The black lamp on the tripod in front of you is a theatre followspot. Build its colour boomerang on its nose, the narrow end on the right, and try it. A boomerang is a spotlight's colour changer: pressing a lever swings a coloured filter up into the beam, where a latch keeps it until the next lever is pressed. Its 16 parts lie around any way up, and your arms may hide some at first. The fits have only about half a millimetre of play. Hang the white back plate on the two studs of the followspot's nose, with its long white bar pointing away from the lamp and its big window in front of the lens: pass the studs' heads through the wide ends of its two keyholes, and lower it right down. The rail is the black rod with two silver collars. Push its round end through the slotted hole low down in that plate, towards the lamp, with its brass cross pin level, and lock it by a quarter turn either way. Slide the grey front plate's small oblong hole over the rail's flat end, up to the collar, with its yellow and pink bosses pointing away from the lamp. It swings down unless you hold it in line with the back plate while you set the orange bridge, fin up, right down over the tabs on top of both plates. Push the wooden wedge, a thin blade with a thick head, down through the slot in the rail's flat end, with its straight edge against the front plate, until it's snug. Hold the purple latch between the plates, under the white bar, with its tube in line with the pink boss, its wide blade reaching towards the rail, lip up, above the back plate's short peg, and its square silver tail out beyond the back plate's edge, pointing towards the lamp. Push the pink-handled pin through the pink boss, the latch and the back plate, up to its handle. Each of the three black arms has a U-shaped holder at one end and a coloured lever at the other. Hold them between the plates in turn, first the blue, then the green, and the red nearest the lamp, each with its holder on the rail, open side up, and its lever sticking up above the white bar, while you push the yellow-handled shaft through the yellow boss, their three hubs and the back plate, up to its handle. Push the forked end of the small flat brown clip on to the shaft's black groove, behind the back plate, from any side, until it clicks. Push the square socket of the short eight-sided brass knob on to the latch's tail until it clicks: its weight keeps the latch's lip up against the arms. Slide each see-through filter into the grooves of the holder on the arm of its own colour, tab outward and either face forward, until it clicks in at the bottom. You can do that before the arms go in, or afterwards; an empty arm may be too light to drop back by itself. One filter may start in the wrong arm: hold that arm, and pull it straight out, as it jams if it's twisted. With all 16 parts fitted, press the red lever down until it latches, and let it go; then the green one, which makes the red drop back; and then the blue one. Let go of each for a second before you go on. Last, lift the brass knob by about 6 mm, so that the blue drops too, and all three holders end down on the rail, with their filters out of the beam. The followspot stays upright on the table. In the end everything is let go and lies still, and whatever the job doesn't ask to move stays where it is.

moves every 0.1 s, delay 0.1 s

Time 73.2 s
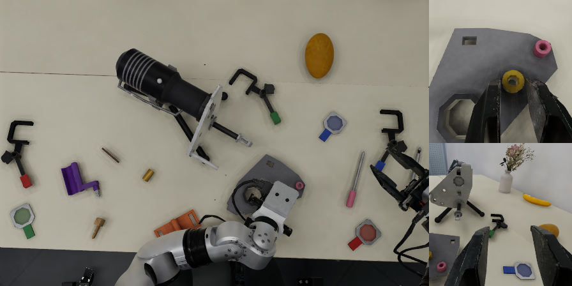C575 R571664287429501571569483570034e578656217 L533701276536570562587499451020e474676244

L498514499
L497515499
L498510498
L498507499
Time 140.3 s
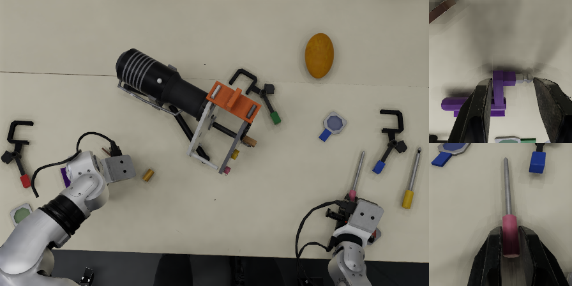C575 R573708275530553580593501464012e558674195 L434708279483598494535501406035e429646245

R500502499 L502502498
R500502499 L501502498
L501502498
L501502499
L501502498
L501502498
L501502499
L501502499
L501502499
L501502498
L502502498
L501502499
L501502499
L501502498
L501502498
L501502499
L501502498
R500490500 L501493499
R500480500 L500483500500500500490
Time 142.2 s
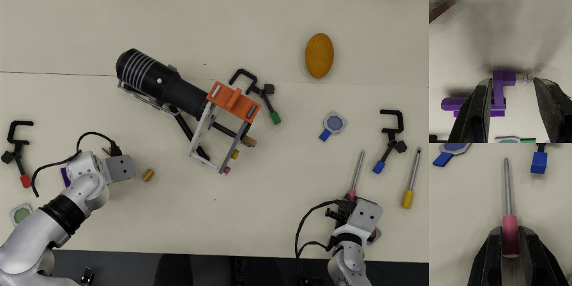C575 R573708275530553579593500464012e558673195 L434708279482598494535501406035e429646245

R490474502502492502490 L502477503501506500490
R480470507506485504490 L501474507504511501490
R474472509508479504490 L505479506503519501490
R471477507507478505490 L506483505503522502490
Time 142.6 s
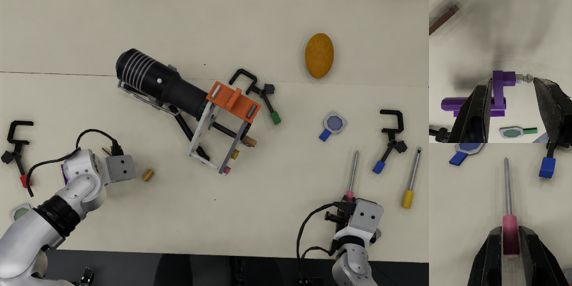C575 R569703274520556581597502475012e561671193 L436702279483599496527501404035e428642244

R471482504506477504490 L507488503503523502490
R471483504506477504490 L508489502503523502490
R472486503506476503490 L508490501502524502490
R472488501505476502490 L509491501502524502490
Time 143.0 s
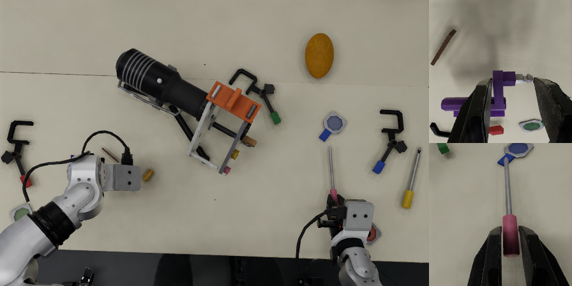C575 R560701274495554584600507501012e565667192 L439698279482598502500502400035e427639242

R476490500504476501490 L510493501502524502490
R477491499504476500490 L510494500502524502490
R479492498504476499490 L510494500502524502490
R480492498505476499490 L510494499502523502490e499490497
